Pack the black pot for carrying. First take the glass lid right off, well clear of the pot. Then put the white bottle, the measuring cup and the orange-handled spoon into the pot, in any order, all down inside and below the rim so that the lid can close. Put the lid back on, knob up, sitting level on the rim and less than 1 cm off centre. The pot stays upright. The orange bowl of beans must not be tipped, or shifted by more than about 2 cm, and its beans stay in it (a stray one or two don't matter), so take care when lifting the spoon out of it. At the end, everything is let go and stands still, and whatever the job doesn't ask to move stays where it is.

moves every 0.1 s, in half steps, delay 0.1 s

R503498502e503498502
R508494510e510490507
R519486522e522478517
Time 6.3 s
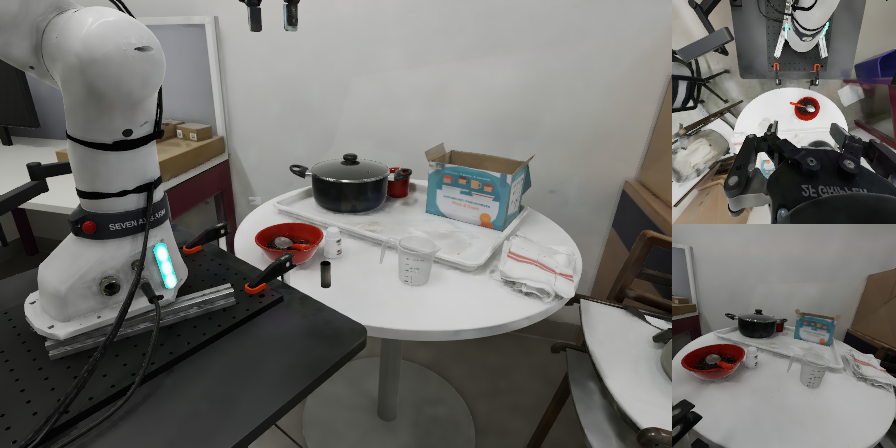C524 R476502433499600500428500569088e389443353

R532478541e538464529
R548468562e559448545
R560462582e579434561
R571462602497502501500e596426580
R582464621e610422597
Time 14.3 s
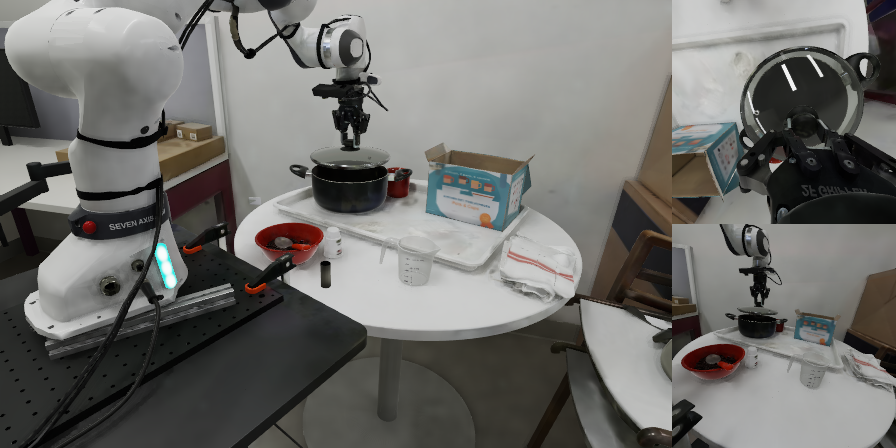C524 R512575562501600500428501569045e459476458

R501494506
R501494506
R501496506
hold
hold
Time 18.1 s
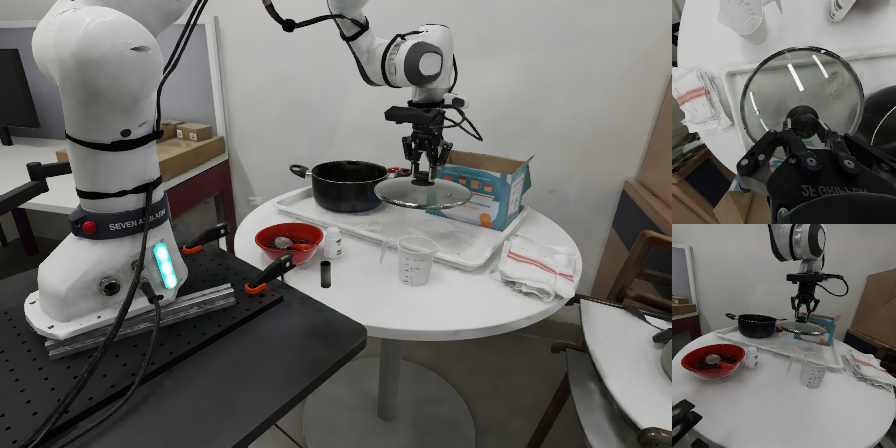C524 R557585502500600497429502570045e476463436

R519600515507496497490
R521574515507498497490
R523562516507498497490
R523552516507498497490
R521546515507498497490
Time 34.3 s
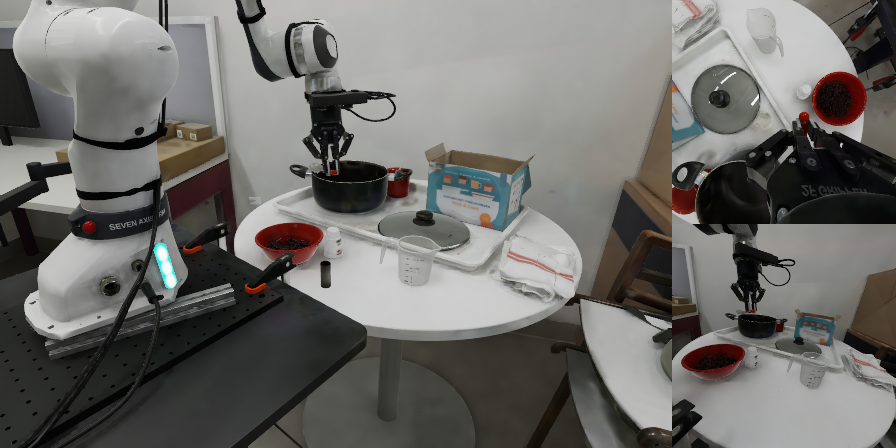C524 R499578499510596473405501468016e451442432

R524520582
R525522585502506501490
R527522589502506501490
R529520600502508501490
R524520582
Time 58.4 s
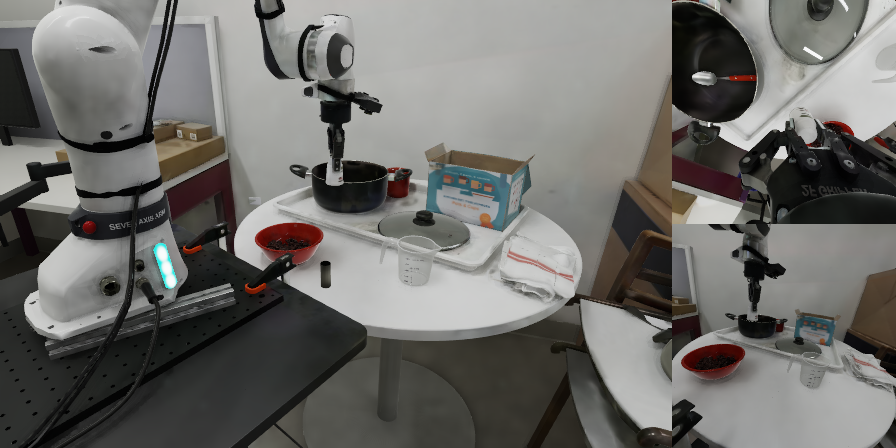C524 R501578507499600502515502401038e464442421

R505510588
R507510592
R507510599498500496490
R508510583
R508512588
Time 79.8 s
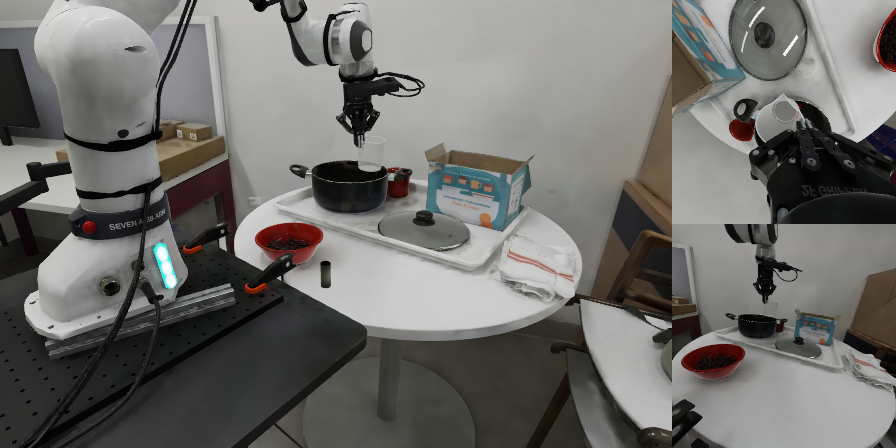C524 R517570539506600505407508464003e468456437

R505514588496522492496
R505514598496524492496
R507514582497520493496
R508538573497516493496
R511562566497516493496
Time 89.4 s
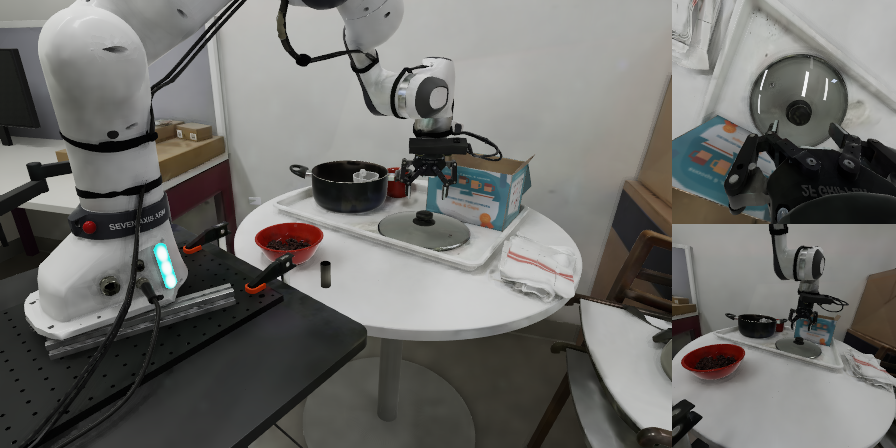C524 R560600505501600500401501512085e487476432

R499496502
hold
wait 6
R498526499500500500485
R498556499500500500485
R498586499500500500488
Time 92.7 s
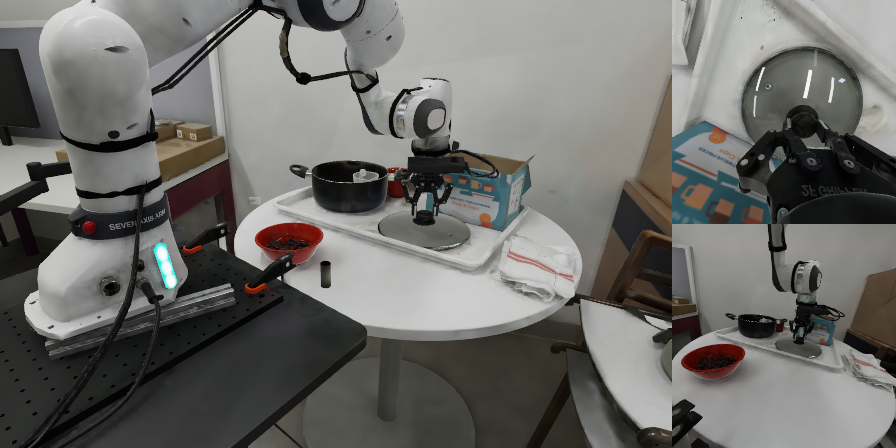C524 R560610506501600500401501511046e489482434

R477364480
R468346473
R458342469501502506490
R456376472503502507490
R458408476504504508490
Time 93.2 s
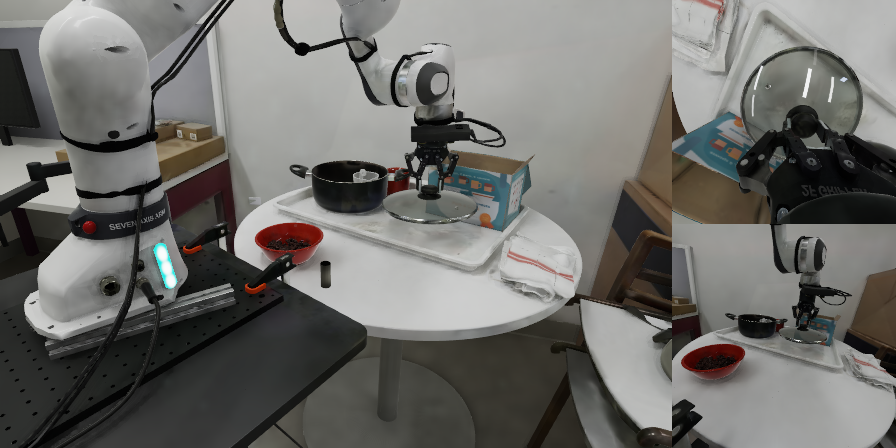C524 R562591504504600498401504511046e485471432

R461444483504502508490
R463466487504502508490
R467474492504502508490
R469470496505502506490
R476468496505502506490
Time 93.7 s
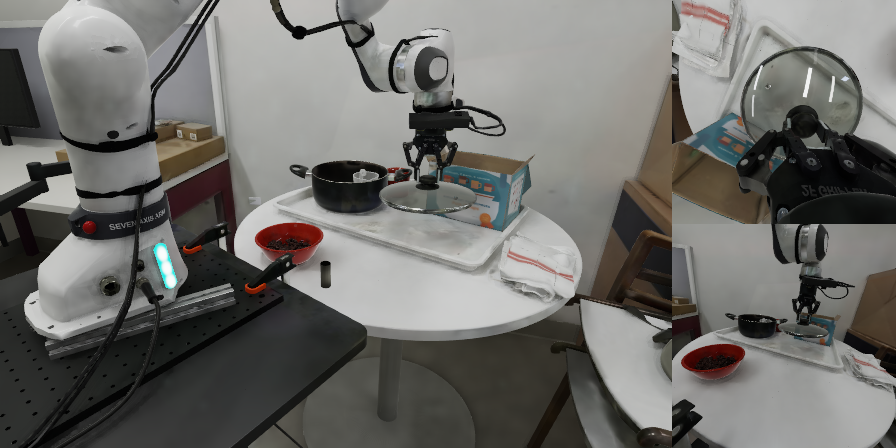C524 R559585502502600498401503512046e483465429

R482472495
R489482495
R493494495
R498504499
R502508501
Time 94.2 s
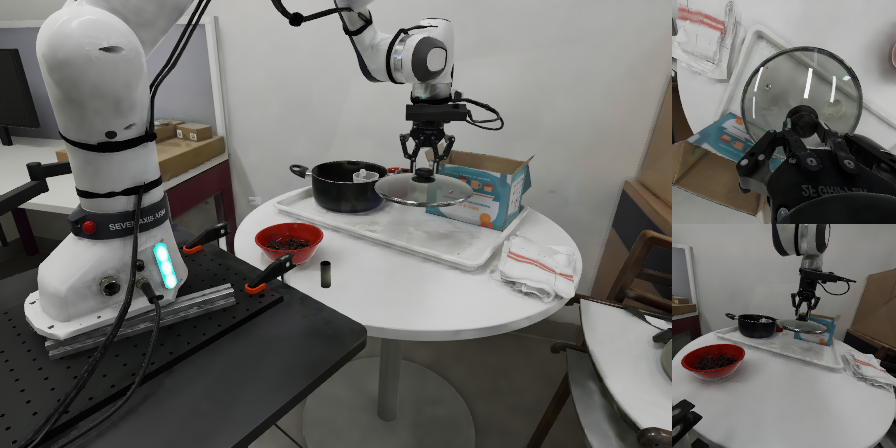C524 R556580501500600500401500513046e481461427

R503506502
R507504505
R507504505
R507504505
R507504505
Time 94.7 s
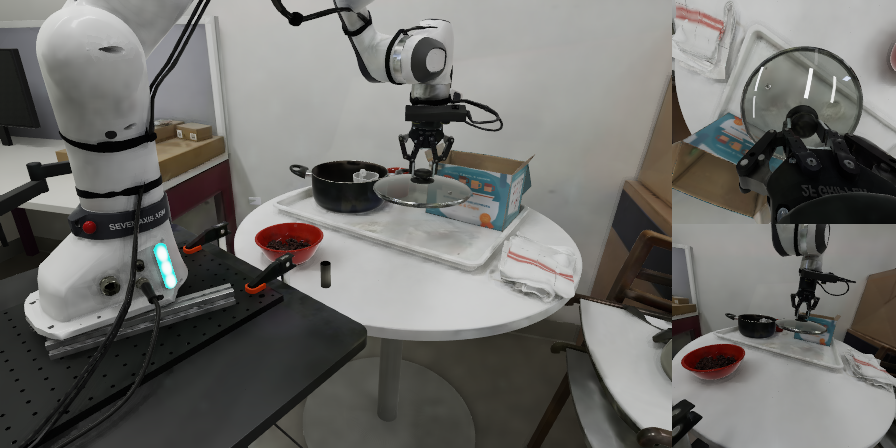C524 R556581501500600500401500512046e481460427

R507504505
R507504505
R492486526
R476468546
R459460567
R446458579
R437460581
R452468557
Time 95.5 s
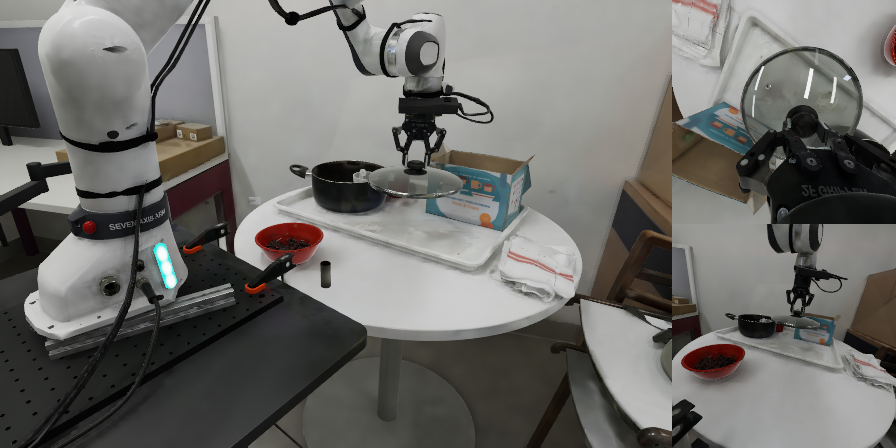C524 R551577510500600501401499510046e479461429

R453478555497506498490
R453484555496506499490
R449490564496506499490
R458492554497506498490
R458498561497506498490
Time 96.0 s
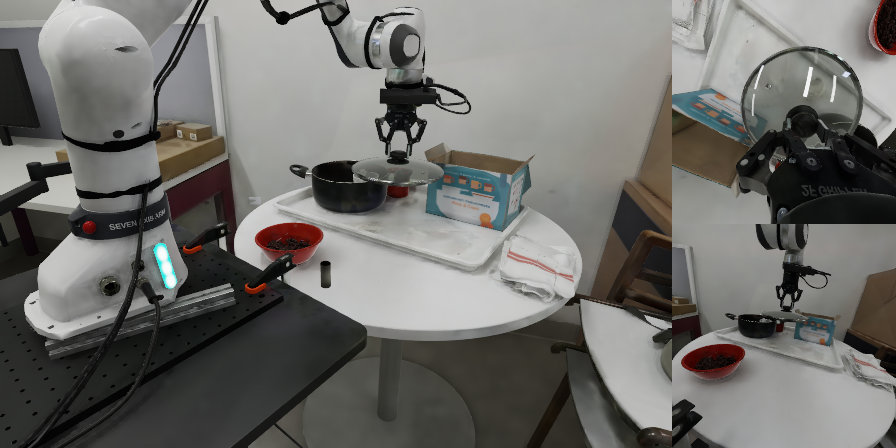C524 R541574522499600500401499510046e476461434

R458502566497506498490
R452502574497506498490
R463504562
R460502565
R461502568497504498490
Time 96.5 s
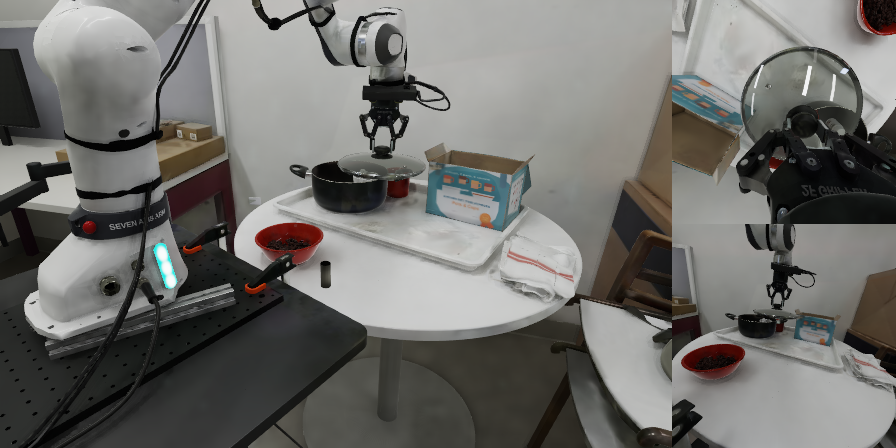C524 R532573533499600500401499510046e473463440

R456502574497504498490
R467502562498504496490
R464504567498506496490
R463506569496506495490
R459508574496506495490
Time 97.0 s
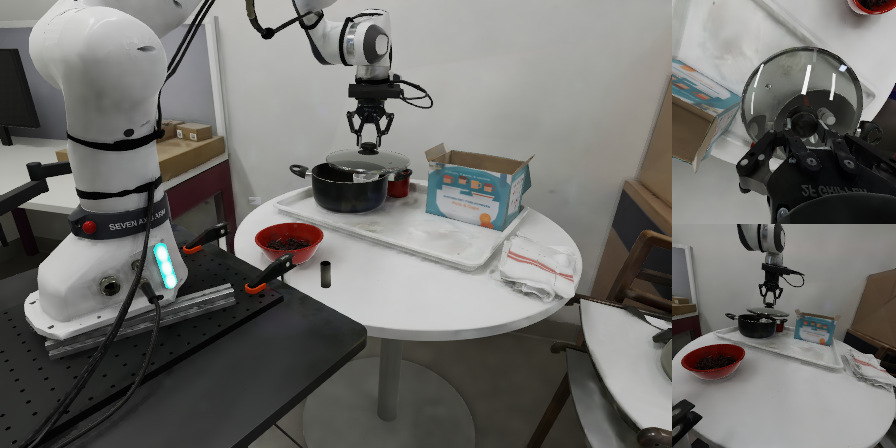C524 R523573546498600500401498510046e470468446

R466508564496504495490
R472510558496504495490
R481510550496506495490
R487508544497506493490
R490508539497506493490
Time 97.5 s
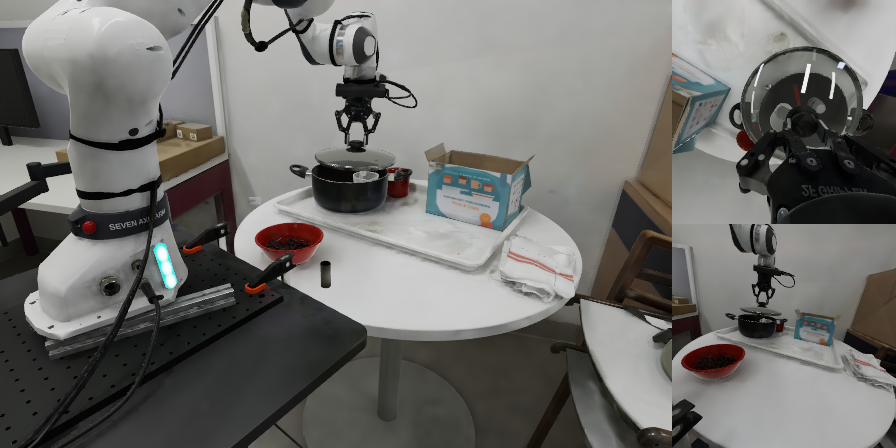C524 R515574556497600500401497510046e468474452

R491506535497504493490
R492506529497504493490
R495506525497504493490
R495506521497506493490
R495504521496506492490
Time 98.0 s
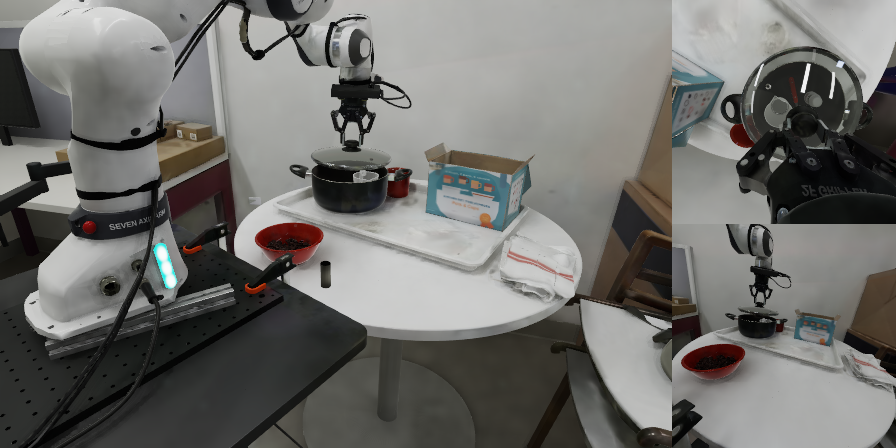C524 R513575560497600500401497510046e467478454

R495504521496506492490
R498502518496504492490
R501504513496504492490
R506504509496504492490
R508502506496504492490
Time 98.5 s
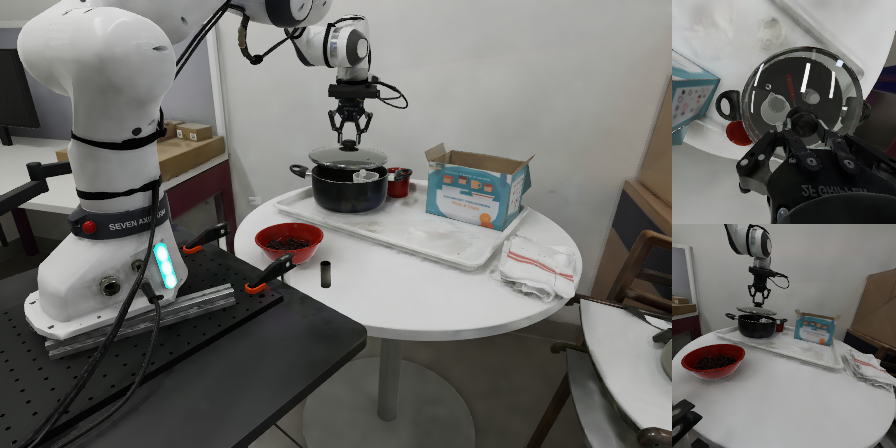C524 R511575562496600500401497510046e466480456

R508502506497504493490
R507502505498504492490
R504502505497504493490
R501502503499504494490
hold
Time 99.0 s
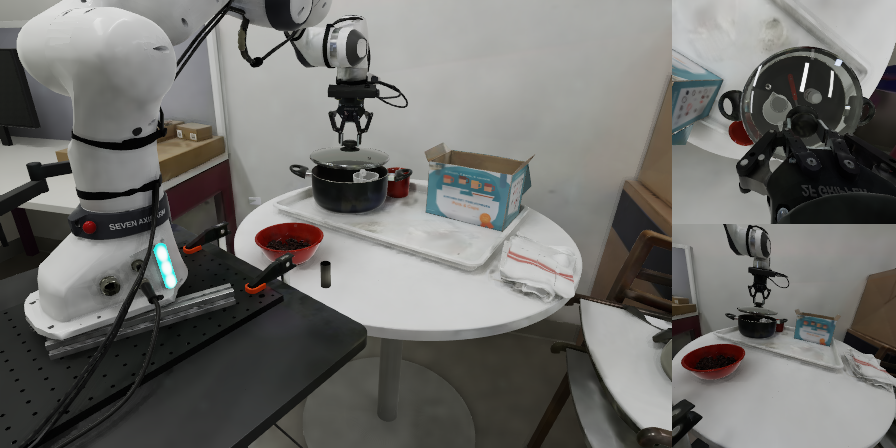C524 R511575563499600499401499512046e465481457

hold
R506500499
R506500499
hold
hold
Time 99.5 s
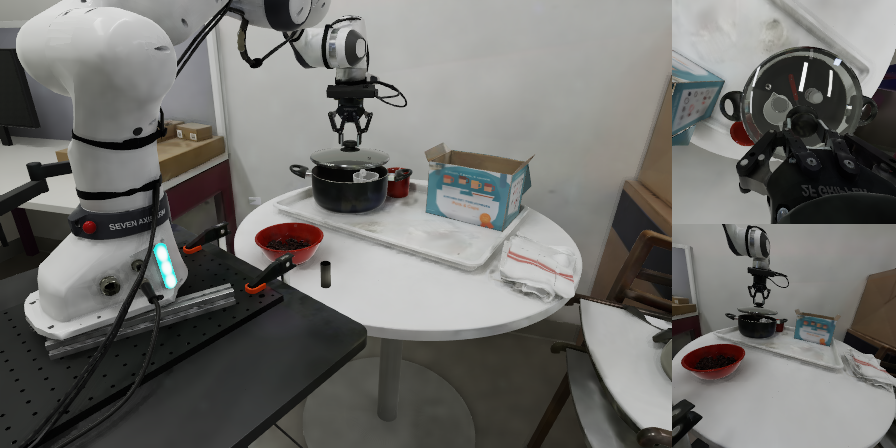C524 R512576563500600498401500513046e465482457

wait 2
R499520502
R499542502
R500542500
R500546500
R500540500
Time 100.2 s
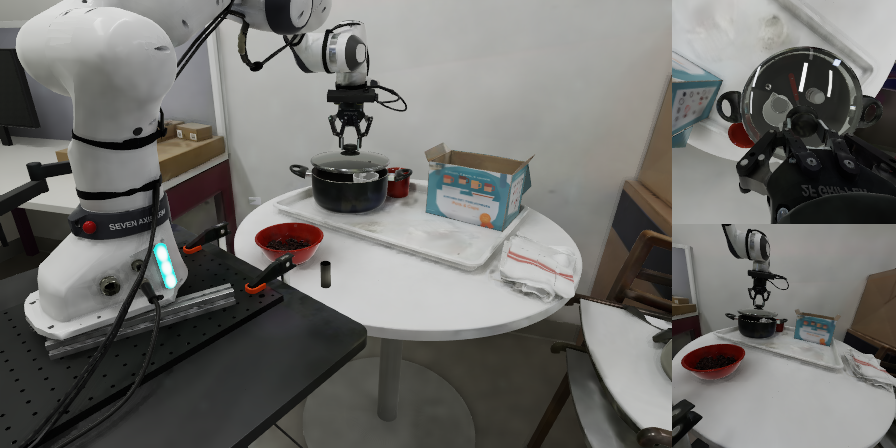C524 R512580563500600499401500513046e465483457

R500530500
R500522500
R502516501
R502512501
R502510504
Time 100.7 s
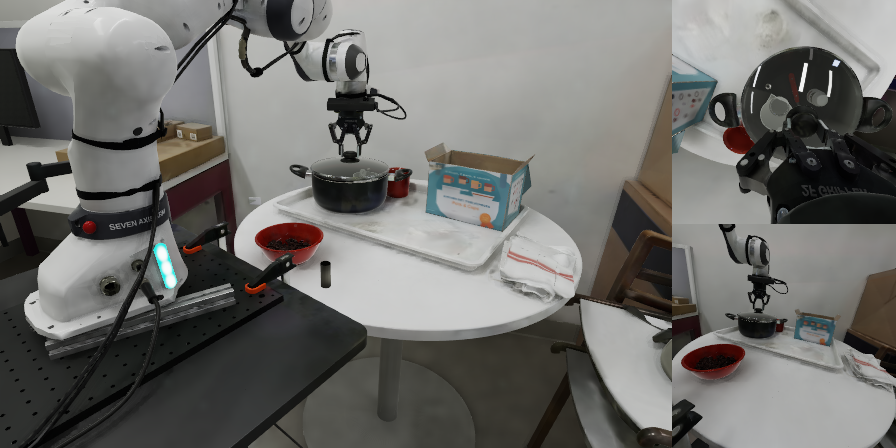C524 R512584563500600499401500513046e466485458

R502510508
R500508507
R497506505
R497506501
R497504498
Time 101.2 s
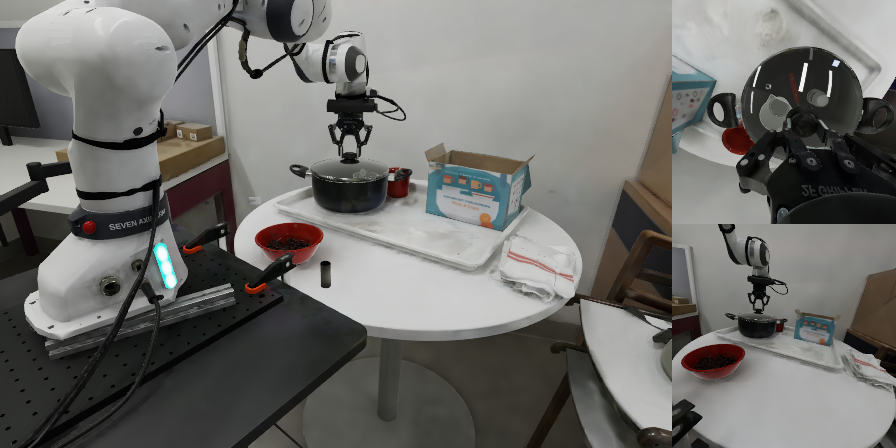C524 R512586563500600499401500513046e466486458

R498504496
R502504494
R503504495
R507504497
R506504499
R505504503
R502504504
R500504507
R499504504
R500506500
R500506500
R500508500
R500508500
R500506500
R500506500
R500506500
R500504500
R500504500
R500504500
R500504500
R500504500
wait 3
R499502497500498500529
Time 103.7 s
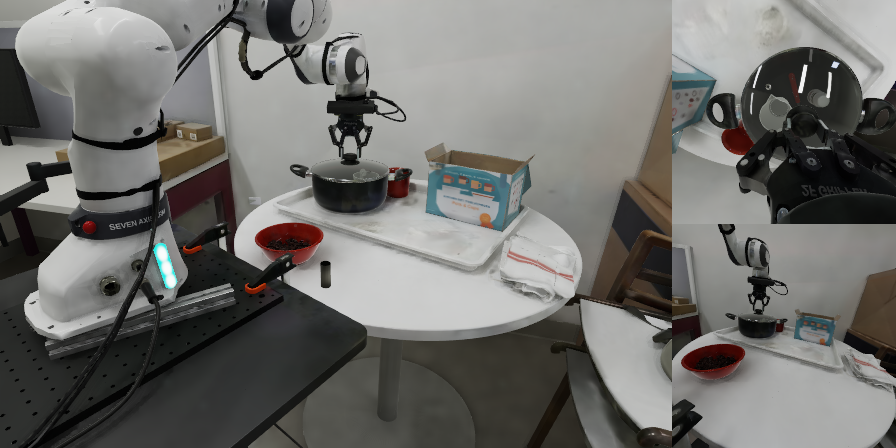C524 R512586563500600499401500513046e466487458

R499502497500498500529
R499500497500500500529
R499502494498500499521
R497502493497500501511
R497502493
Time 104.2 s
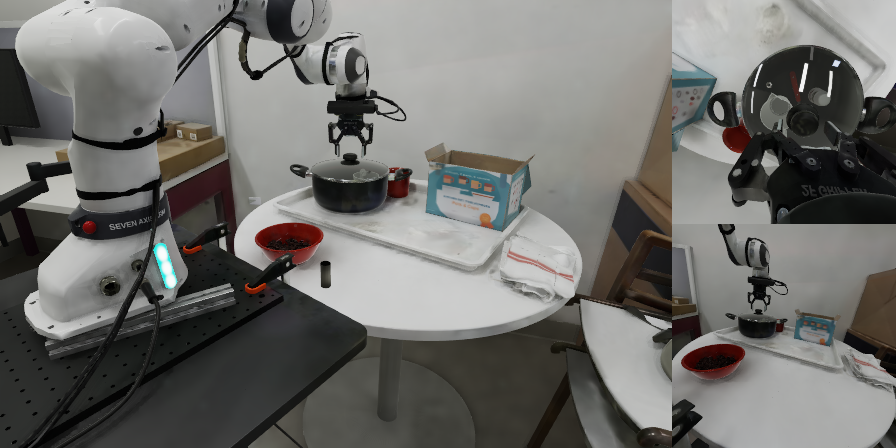C524 R512586564501600500401501512075e466487458

R497502493
R497502493
R497502493
R497500493
R499500494
R499498494
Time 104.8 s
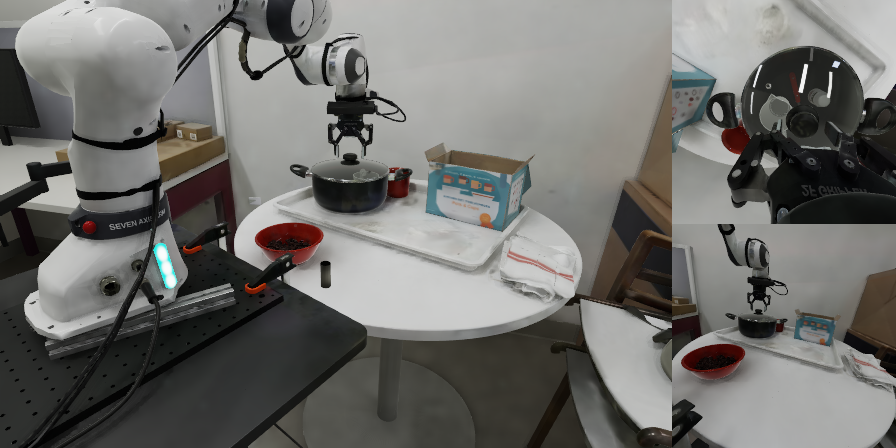C524 R512586564501600499401501512075e466486458

R499498497
R499462497500500500513
R499424497500500500513
R498380499500500500510
R497348498
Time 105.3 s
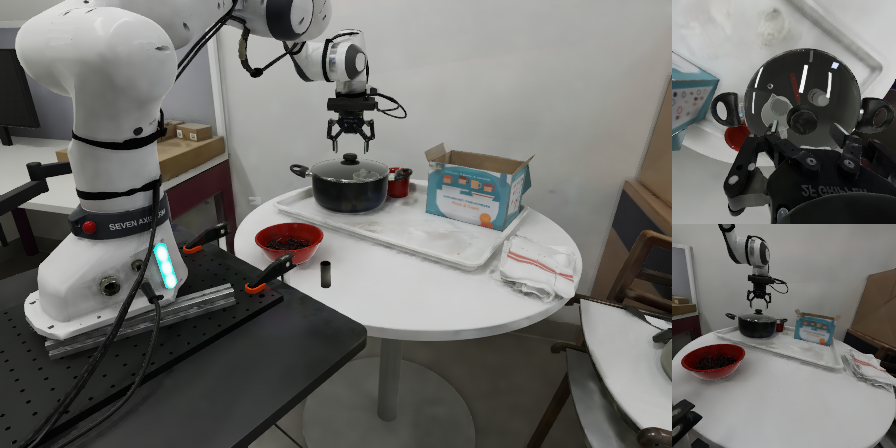C524 R513580563502600499401502512088e465483457

R492382497
R487428501
R483478503
R483506503501498506500
R485514504501498506500
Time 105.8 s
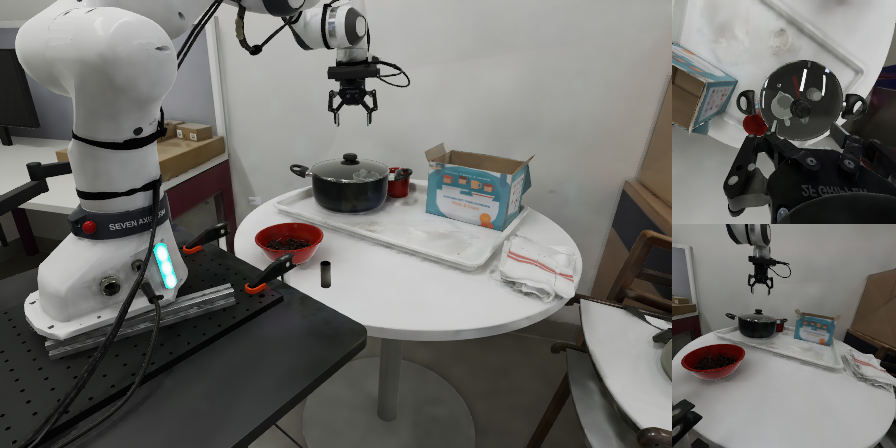C524 R514564562503600498401504513088e464476455

R485510507503500507500
R489504509
R493502510
R499500509
R503502507
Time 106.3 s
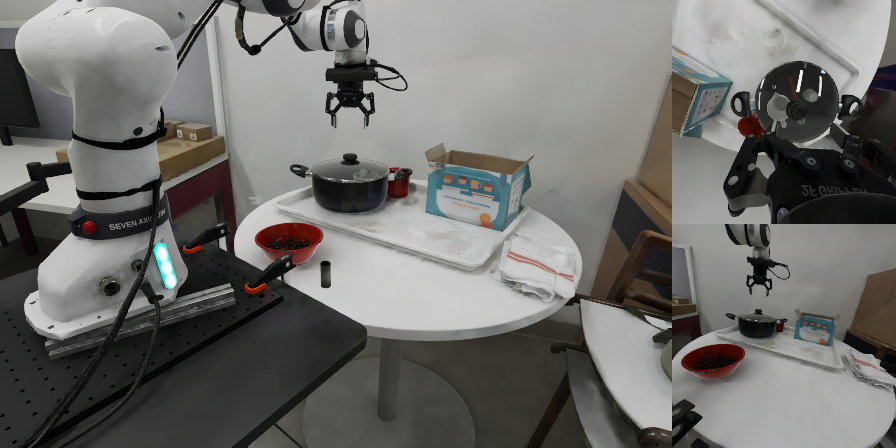C524 R511565562501600498401501513088e464476455

R505502506
R505502506
R505502506
R505500506
R504500505
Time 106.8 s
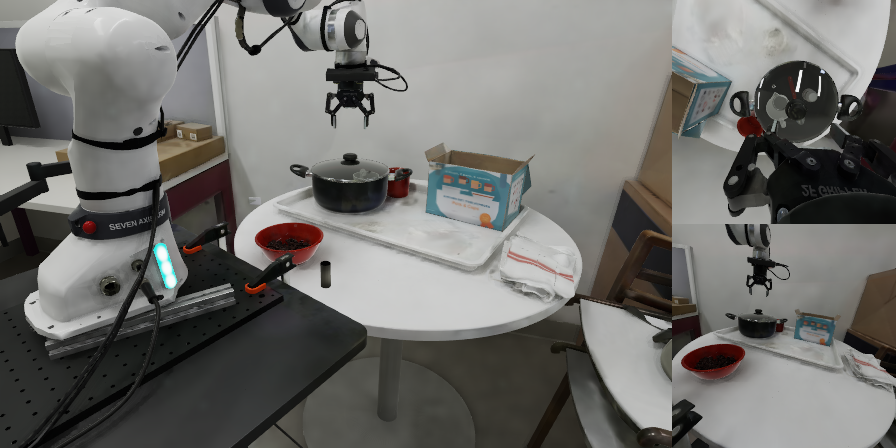C524 R511565562500600498401500513088e464476455

R502500504
hold
hold
hold
hold
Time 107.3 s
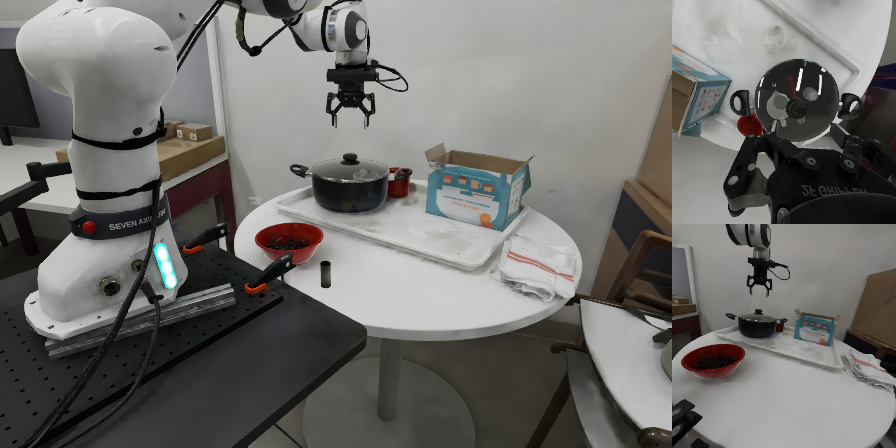C524 R512565563500600499401500513088e464477455

hold
hold
hold
hold
hold
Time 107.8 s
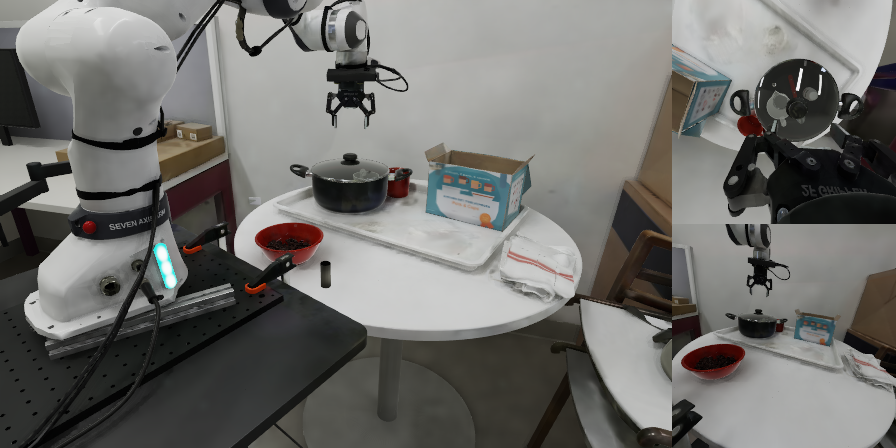C524 R512565563500600499401500513088e464477455

hold
hold
hold
hold
hold
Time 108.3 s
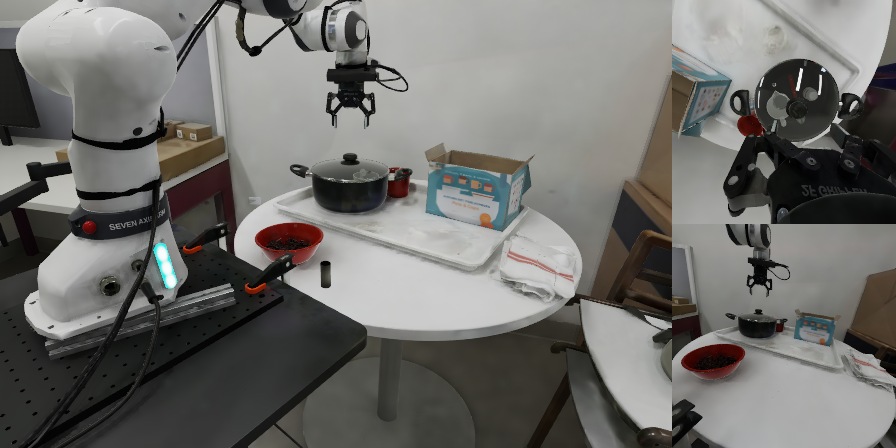C524 R512565563500600499401500513088e464477455

done
